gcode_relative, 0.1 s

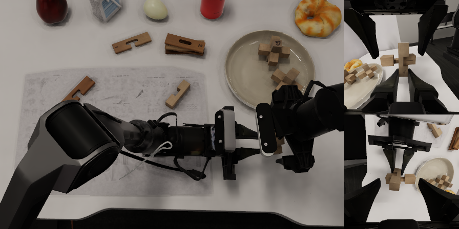R 254 -172 133, 11 17 -98, 98 14 14, 90. L 252 -152 81, 7 -98 -18, -99 -4 -16, 19. Camera -1 26 859, 37 0 -93, 4 -100 1

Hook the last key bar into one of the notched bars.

T1 G91 G1 X0.0 Y0.3 Z-2.1 A0.0 B0.0 C0.0 S90.5
T2 G91 G1 X0.0 Y0.0 Z0.0 A0.0 B0.0 C0.0 S5.8
